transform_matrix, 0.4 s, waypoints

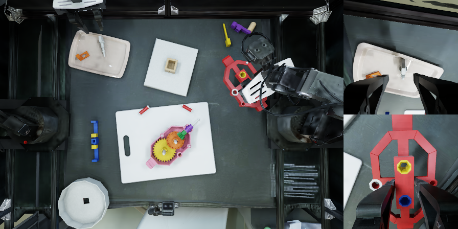R 135 -252 142, 24 15 -96, 56 -83 1, 28. L 338 264 71, -31 -5 -95, 14 -99 1, 42. Camera 15 -8 701, 3 -1 -100, 0 -100 1
right matrix: 0.792 0.560 0.242 0.135 0.540 -0.828 0.150 -0.252 0.285 0.012 -0.959 0.142; gripper: 0.028
left matrix: 0.942 0.139 -0.306 0.338 0.130 -0.990 -0.051 0.264 -0.310 0.008 -0.951 0.071; gripper: 0.042

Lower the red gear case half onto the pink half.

right matrix: 0.428 0.894 0.133 0.073 0.850 -0.448 0.277 -0.177 0.307 -0.006 -0.952 0.201; gripper: 0.000
left matrix: 0.942 0.139 -0.307 0.338 0.130 -0.990 -0.050 0.264 -0.311 0.007 -0.950 0.071; gripper: 0.043
